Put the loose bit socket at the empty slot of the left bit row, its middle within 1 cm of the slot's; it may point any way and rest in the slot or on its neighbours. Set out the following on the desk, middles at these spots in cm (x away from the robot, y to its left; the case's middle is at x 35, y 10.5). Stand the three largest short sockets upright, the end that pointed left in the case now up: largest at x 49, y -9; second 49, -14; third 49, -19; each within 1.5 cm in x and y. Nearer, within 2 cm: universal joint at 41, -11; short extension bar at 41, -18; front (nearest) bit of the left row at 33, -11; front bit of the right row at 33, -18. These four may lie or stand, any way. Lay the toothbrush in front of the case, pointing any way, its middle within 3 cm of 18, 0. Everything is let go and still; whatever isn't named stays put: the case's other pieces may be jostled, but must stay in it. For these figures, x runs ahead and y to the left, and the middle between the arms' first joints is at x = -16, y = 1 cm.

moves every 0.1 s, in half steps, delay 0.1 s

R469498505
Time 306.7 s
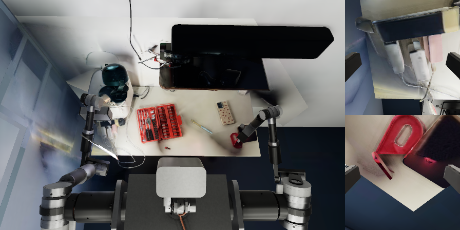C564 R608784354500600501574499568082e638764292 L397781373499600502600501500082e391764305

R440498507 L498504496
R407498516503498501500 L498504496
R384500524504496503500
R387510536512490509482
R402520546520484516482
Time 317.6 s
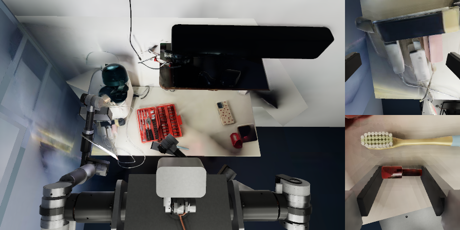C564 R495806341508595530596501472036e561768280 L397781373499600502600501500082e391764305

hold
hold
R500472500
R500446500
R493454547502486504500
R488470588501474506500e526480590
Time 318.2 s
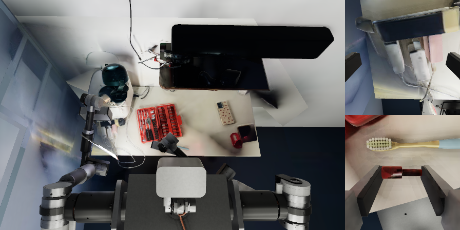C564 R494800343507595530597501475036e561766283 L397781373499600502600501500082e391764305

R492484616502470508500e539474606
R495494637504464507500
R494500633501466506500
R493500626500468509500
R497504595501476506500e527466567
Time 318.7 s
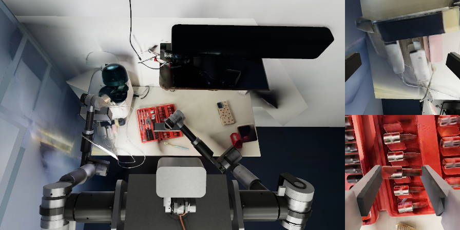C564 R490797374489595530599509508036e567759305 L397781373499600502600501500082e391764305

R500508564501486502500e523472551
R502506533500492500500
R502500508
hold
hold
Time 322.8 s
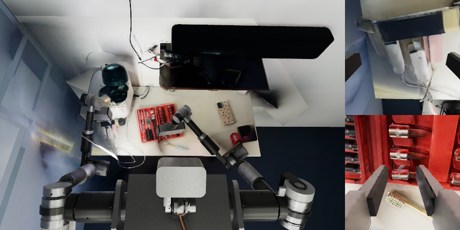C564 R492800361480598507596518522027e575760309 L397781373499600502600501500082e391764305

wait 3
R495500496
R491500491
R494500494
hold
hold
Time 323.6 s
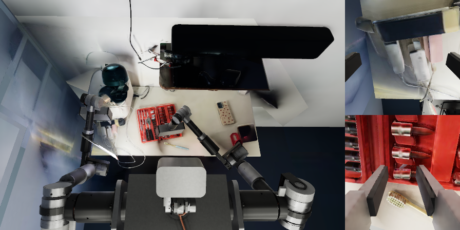C564 R492800360480598507596518522027e575760309 L397781373499600502600501500082e391764305

hold
R504510500
R508520502
R505512502
hold
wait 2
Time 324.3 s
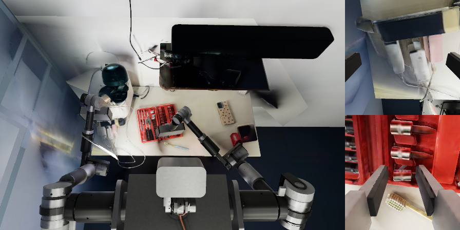C564 R492802360480598507596518522026e575760308 L397781373499600502600501500082e391764305

R500502500500500500495
R500502500500500500495
R500502500500500500494
R500500500500500500494
R502500499500500500494
R502502499500500500494
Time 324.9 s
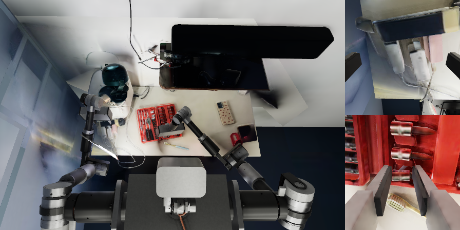C564 R492802360479598507596519522019e575760308 L397781373499600502600501500082e391764305

R500502500500500500494
R500500500500500500495
R503500501499500498495
R503502501499500498507
hold
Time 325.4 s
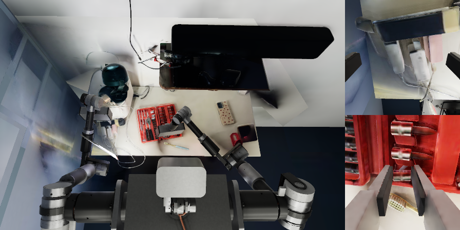C564 R492802360479598507596519522017e575760308 L397781373499600502600501500082e391764305

hold
hold
R500484500
R500466500
R515466508504500500500
R530470513506500499500
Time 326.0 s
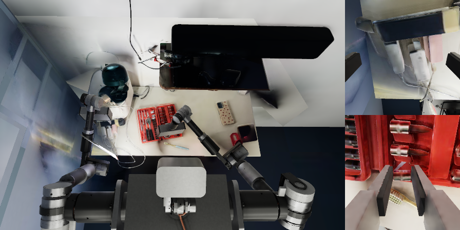C564 R493799360481598507596517523017e577760309 L397781373499600502600501500082e391764305

R562488530512502496500e556504515
R588504546518502495500e581512511
R605510552519502494500
R605508552519502494500
R604510549519502492500
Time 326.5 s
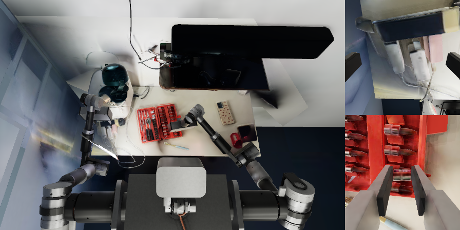C564 R513796370484596521597511523017e592762311 L397781373499600502600501500082e391764305

R599508549519502494500
R570522533512502496500
R540536515505502497500
R516530505
R504522500
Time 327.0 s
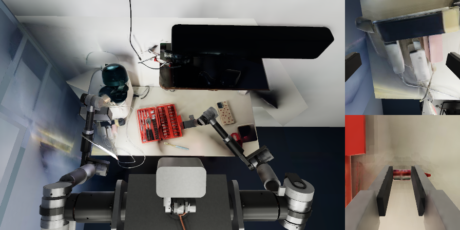C564 R530801379488594533597505523017e607764308 L397781373499600502600501500082e391764305

R500510500
hold
hold
hold
R500500500500500500514
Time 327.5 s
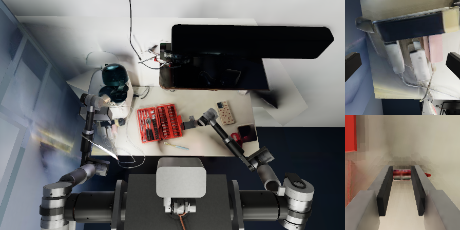C564 R531803379488594533597505523017e608765307 L397781373499600502600501500082e391764305

R500500500500500500510
hold
hold
hold
R501488502
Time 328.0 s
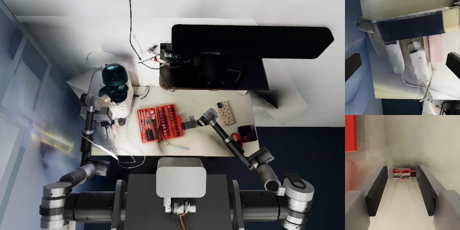C564 R531803379488594533597505523028e608765307 L397781373499600502600501500082e391764305

R501476502
R494472485498500501500
R487468471496502502500
R455480463483504507500
R424490457470506512500
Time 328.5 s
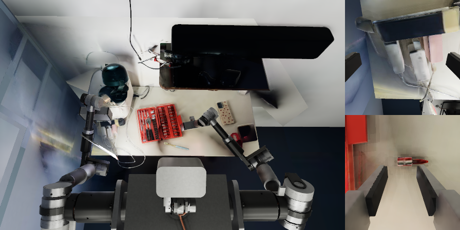C564 R529798375488595529597506521028e605764308 L397781373499600502600501500082e391764305

R418494458470506512500
R422498460473504510500
R445508470485502506500
R467516481495502503500
R485510492
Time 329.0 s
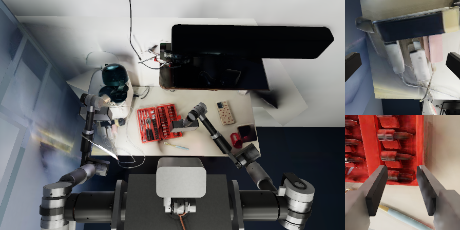C564 R511798365481598509597518515028e590762310 L397781373499600502600501500082e391764305

R499504498
hold
hold
R490504494
R480510488
R488506491
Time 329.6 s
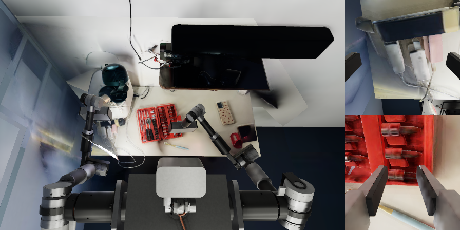C564 R509800364480598508597518514028e589763309 L397781373499600502600501500082e391764305

hold
hold
hold
R497506499
R496512500
R498508501
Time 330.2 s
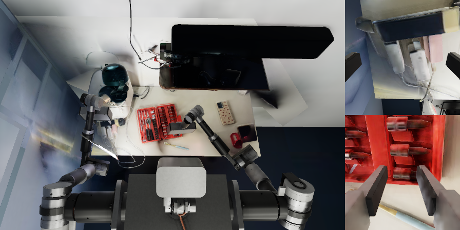C564 R508801363480598508597518514028e588763308 L397781373499600502600501500082e391764305

hold
hold
hold
R500500500500500500495
R500500500500500500495
R500500500500500500494
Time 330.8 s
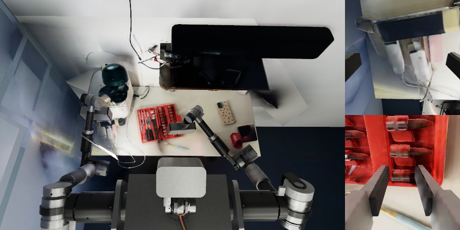C564 R508802363480598508597518514024e588763308 L397781373499600502600501500082e391764305

R500500500500500500494
R500500500500500500494
R500500500500500500494
R500500500500500500494
R500500500500500500495
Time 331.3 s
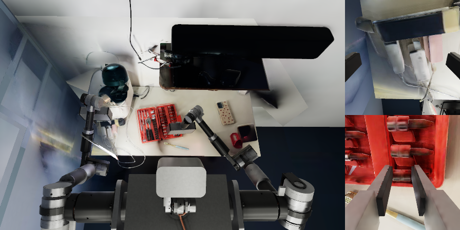C564 R508802363480598508597518514018e588763308 L397781373499600502600501500082e391764305

R502502499500500500495
R500500500500500500507
hold
hold
hold
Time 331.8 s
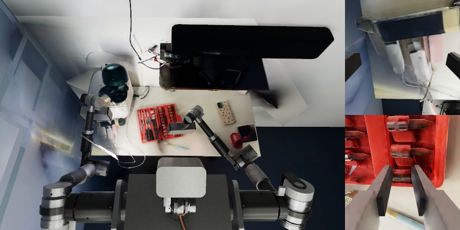C564 R508802363480598508597518514018e588763308 L397781373499600502600501500082e391764305

R500484500
R500466500
R516466505504500498500
R531470511507500496500
R564488527512500496500
R594504540518502495500
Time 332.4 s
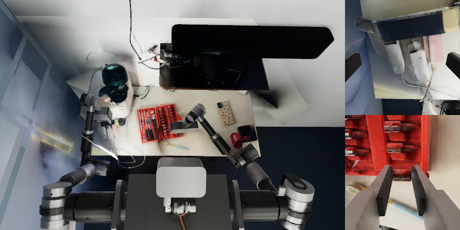C564 R513795364482598511598516515018e591762309 L397781373499600502600501500082e391764305

R609510546519504492500
R610510543518502490500
R608510544518502490500
R604510541519502492500
R574522528513502495500
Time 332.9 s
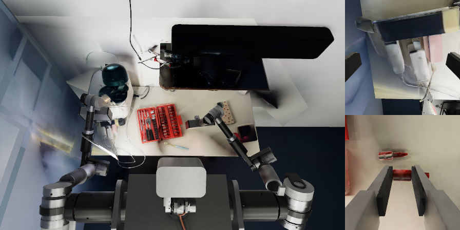C564 R540797376489595529599507516018e611764307 L397781373499600502600501500082e391764305

R544538515505502497500e527512470
R519532506e506510478
R504522498
R499510498
hold
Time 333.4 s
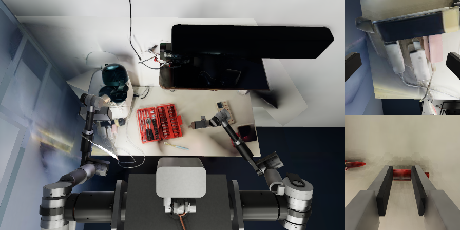C564 R548803380491594534599504515018e618766302 L397781373499600502600501500082e391764305

hold
hold
R500500500500500500514
R501500502500500500510
hold
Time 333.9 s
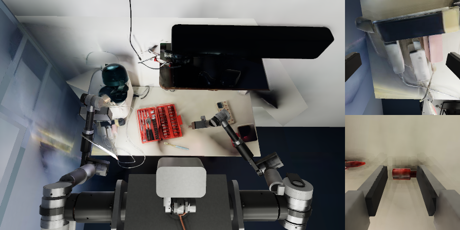C564 R548804380491594534599504515028e618766302 L397781373499600502600501500082e391764305

hold
hold
R500486500
R500474500
R481470494503500501500
R463468486505498502500
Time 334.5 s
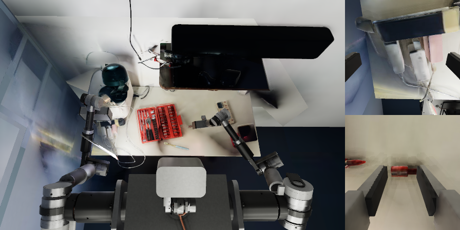C564 R548801379492594533599504514028e617766303 L397781373499600502600501500082e391764305

R419480501510496501500
R383492523513494502500
R367494524514492504500
R368494526514494504500
R369496523513494502500
